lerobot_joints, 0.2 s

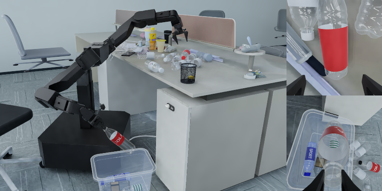R joints -131 154 126 -110 -24 58 24, 139 -444 468, 67 18 -72, 48 -84 24, 21. L joints -52 -164 33 35 17 -76 39, 609 308 877, 33 -5 -94, -92 22 -33, 75. Camera 528 -1825 1189, -10 93 -34, 99 11 0
{"right_j1.pos": -130.9, "right_j2.pos": 154.0, "right_j3.pos": 126.5, "right_j4.pos": -110.3, "right_j5.pos": -23.6, "right_j6.pos": 58.3, "right_j7.pos": 24.2, "right_grip.pos": 21, "left_j1.pos": -52.2, "left_j2.pos": -163.9, "left_j3.pos": 32.7, "left_j4.pos": 35.5, "left_j5.pos": 16.7, "left_j6.pos": -76.0, "left_j7.pos": 38.6, "left_grip.pos": 75}

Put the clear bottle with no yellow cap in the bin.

{"right_j1.pos": -135.7, "right_j2.pos": 157.5, "right_j3.pos": 125.8, "right_j4.pos": -108.6, "right_j5.pos": -22.8, "right_j6.pos": 62.3, "right_j7.pos": 27.7, "right_grip.pos": 11, "left_j1.pos": -54.2, "left_j2.pos": -165.2, "left_j3.pos": 32.8, "left_j4.pos": 30.8, "left_j5.pos": 16.3, "left_j6.pos": -78.0, "left_j7.pos": 40.0, "left_grip.pos": 75}
